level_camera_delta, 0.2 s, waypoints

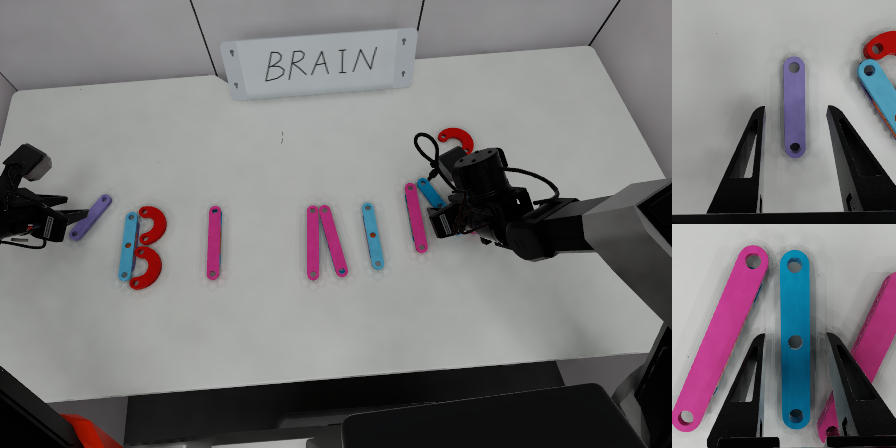R 188 698 341, -31 79 53, 86 -1 51, 41. L -437 657 317, 30 79 54, 87 0 -49, 41. Camera 712, 0 91 40, 100 0 0

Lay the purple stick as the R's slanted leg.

R497474506500500500501 L503536499500499501501
